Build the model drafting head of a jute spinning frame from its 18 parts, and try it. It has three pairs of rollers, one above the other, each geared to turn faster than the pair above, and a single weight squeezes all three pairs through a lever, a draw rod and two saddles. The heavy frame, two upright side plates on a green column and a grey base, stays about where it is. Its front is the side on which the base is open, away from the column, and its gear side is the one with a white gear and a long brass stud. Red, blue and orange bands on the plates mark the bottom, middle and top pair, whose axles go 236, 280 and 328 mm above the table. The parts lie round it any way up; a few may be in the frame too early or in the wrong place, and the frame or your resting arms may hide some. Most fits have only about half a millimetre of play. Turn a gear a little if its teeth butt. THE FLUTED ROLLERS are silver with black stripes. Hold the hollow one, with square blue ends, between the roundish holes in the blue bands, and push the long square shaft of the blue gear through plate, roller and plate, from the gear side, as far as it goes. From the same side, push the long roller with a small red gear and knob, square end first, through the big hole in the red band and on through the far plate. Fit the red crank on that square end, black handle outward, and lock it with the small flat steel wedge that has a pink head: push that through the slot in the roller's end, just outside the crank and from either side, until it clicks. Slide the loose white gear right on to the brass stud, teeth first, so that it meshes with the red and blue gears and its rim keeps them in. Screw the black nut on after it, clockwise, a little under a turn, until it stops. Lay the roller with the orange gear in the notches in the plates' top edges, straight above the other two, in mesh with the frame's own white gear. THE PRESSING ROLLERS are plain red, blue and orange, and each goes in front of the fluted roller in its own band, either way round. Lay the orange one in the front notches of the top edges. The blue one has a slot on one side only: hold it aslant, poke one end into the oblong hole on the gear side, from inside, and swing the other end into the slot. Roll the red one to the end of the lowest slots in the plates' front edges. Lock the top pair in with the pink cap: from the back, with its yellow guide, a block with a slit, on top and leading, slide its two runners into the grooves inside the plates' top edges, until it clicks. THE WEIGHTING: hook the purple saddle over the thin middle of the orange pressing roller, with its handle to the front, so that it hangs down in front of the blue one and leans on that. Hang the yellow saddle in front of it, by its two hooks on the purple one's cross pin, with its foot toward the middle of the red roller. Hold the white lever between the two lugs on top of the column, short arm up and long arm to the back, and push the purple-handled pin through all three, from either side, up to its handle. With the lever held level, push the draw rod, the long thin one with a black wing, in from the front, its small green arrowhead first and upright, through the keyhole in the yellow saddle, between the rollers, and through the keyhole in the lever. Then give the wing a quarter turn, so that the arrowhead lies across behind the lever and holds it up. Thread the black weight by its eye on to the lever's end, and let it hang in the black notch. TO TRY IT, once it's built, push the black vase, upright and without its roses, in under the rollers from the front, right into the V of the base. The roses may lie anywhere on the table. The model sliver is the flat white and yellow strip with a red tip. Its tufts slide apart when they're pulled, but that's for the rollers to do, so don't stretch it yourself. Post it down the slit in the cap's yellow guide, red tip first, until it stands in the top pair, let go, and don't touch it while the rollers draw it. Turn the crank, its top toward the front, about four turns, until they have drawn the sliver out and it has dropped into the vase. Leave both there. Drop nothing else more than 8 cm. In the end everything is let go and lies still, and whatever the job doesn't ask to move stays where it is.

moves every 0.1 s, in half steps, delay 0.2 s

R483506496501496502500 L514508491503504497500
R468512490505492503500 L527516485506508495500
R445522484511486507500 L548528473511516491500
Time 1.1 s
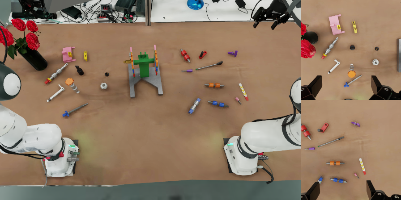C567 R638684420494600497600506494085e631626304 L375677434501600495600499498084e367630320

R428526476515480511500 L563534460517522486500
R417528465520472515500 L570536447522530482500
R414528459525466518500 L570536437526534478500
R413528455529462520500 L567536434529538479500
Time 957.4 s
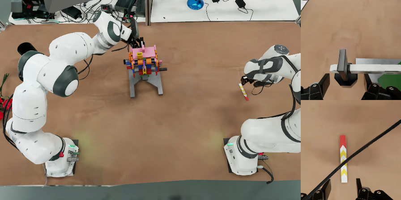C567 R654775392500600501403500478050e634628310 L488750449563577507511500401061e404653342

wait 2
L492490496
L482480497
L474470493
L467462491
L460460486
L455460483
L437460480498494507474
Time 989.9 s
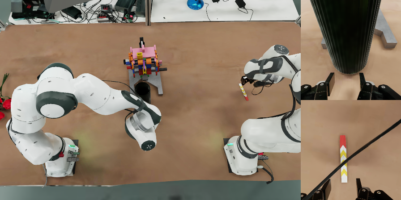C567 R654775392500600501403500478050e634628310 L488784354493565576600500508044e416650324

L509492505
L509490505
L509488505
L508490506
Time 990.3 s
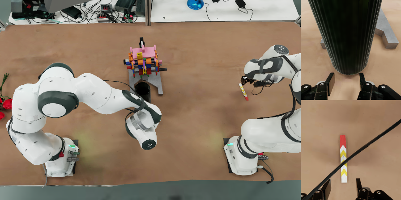C567 R654775392500600501403500478050e634628310 L489785355493565576600500508044e416650325

L507490505
L507490505
L507490505
L507490505
L507490505
L507490505
L504492505
L503496503
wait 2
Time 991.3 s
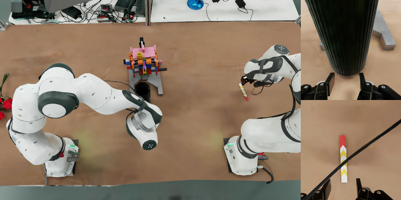C567 R654775392500600501403500478050e634628310 L490783355493564577600500509044e417651325

hold
L498498510
L497498515
L497500521
L496500524
L496500527
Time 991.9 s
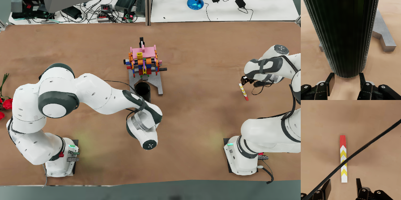C567 R654775392500600501403500478050e634628310 L490783357493563577600500509044e417651325

L497500528
L496502532
L495502538
L495502551
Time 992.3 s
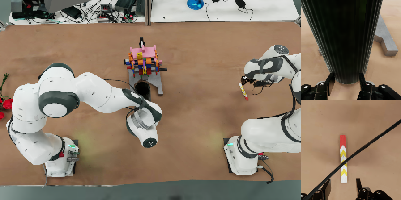C567 R654775392500600501403500478050e634628310 L489783360493562578600500509044e417651325

L495502559
L493502566
L491502570
L488502570494502502500
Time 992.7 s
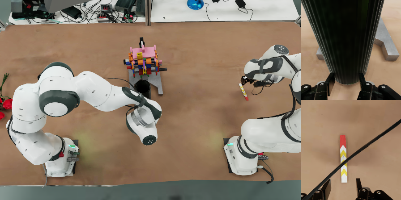C567 R654775392500600501403500478050e634628310 L489783365493562578600499510045e416651327

L488502567494504502500
L490502566494504502500
L490500563
L489500559
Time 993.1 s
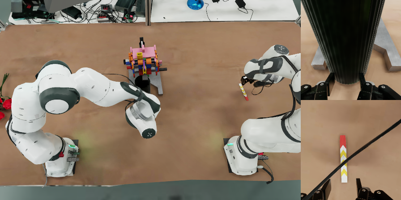C567 R654775392500600501403500478050e634628310 L489783373493562578600499509045e415651329

L489500559
L489500553
L491500549
L491500539
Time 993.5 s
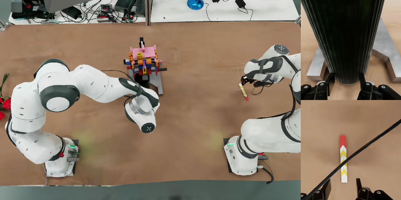C567 R654775392500600501403500478050e634628310 L488783379493562578600499509045e414651330

L491500533
L493502532
L493502532
L493502535
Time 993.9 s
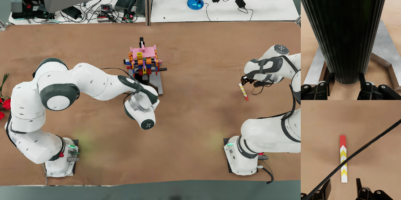C567 R654775392500600501403500478050e634628310 L488783382493562578600499509045e413651331

L493502535
L493502535
L493502529
L494504524
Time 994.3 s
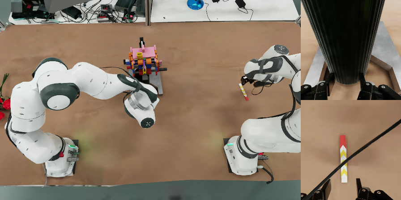C567 R654775392500600501403500478050e634628310 L487783385493562578600499509045e413651332

L494504521
L494504518
L494504518
L494504518
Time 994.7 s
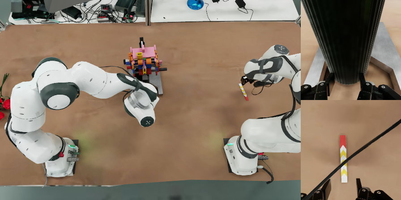C567 R654775392500600501403500478050e634628310 L487783386493562578600499509045e412651332

L494502515
L495502512
L497500505
L498498507
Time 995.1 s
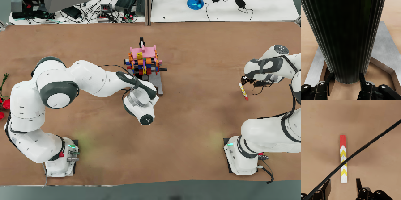C567 R654775392500600501403500478050e634628310 L487784387494564577600500508045e412651333

L498496507
L498496507
L498496507
L498496507
L498496507
L498496507
L498496507
L498496507
L496496508
L496496511
L496496514
L496498517
L496498517
L496496517
L496496517
L496496517
L496496517
L496496517
L496496517
L496496517
L496496517
L496496517
L496496517
L496496517
L496496517
R499500498500500500490 L497496503
R499500498500500500490 L499496490
R499500498500500500490 L499496477
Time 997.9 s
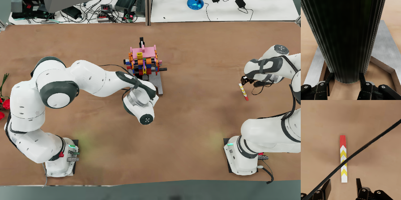C567 R654775392500600501403500478050e634628310 L487784387494564577600500508045e412651333

L501496463
L502496449
L503496435
L502490421506500501500
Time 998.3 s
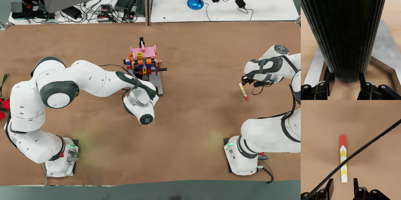C567 R654775392500600501403500478040e634628310 L487784386494564577600500507045e412651333

L498482410510500502500
L488456414521504503500
L478432420531510503500
L467406432539516504500
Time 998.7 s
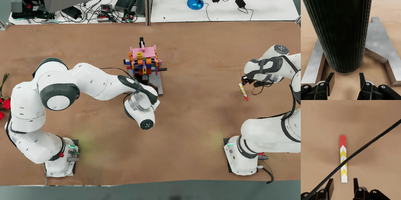C567 R654775392500600501403500478040e634628310 L489784379496562578600501504045e413651330

L460386442544520503500
L463398455537516501500
L460398461537518501500
L458400465540520501500
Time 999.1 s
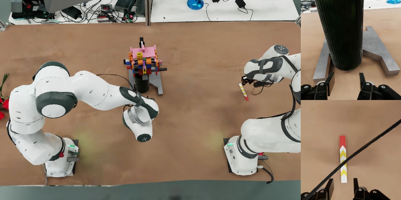C567 R654775392500600501403500478040e634628310 L487774372501548588600505496045e414647323

L452400464545524501500
L450400458548526502500
R501510502 L447400455550528500500
R501520502 L444398455550528500500
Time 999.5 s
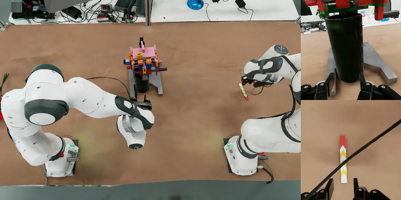C567 R654775392500600501403500478040e634628310 L483763370509531594599510487045e411642316

R504532502 L442400455548530502500
R504540502 L441404458547528500500
R504538505 L452424464536522499500e466472463
R505540506 L456430466531520497500
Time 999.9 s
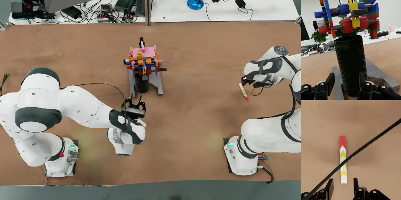C567 R654776392500600502403501478040e635628311 L477753366521510597596518478045e409640311

R506540508 L460438468530520498500
R506538508 L460440471527518498500
R506534508 L464448473523516496500
R508530506 L469450472517514496500
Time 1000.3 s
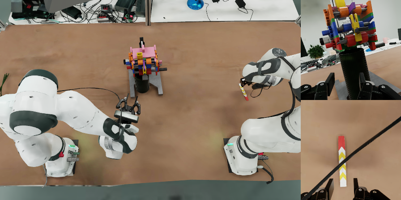C567 R654780392500600502403501478040e635629314 L473747363529498596593523473045e408638308

R509528508 L474452472516512494500
R509526508 L476450471515512496500
R509526508 L476450471515512496500
R509526508 L476452471515512496500
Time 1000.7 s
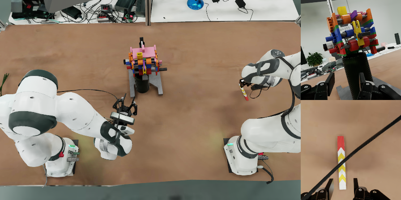C567 R654782391500600502403501478040e636629316 L470745362532492594592526471045e407638308

R510526509 L476450471513512494500
R510524509 L480456473511510494500
R510520509 L484460477509510495500
R510518509 L486462480508508494500
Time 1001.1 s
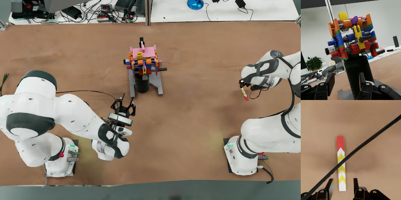C567 R654783391500600502402501478040e636630318 L469743361534489593591528470045e407637307

R509516511 L487464482508508494500
R509516511 L487466482508506494500
R509516511 L487468482506506495500
R509516511 L487468482506506495500
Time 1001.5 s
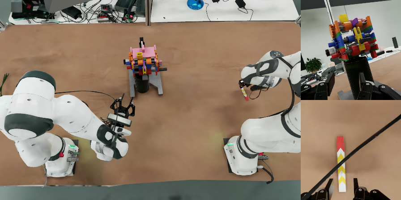C567 R654784391500600502402500478040e637630318 L468742360535489593591528470045e406637306

R509516511 L487468482506506495500
R510514509 L487468482506506495500
R509512508 L487468482506506495500
R507506505 L487468482506506495500
R504502502 L487472482506506495500
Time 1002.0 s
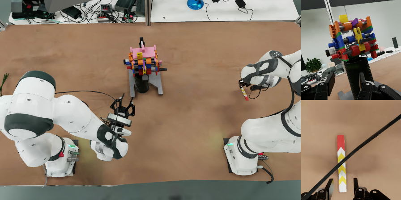C567 R654785392500600501402500478040e637631320 L468742360535488593591528469045e406637306

R503498500 L490478485503504495500
R504498499 L492488491
R504498499 L493494498
R504498499 L496500501
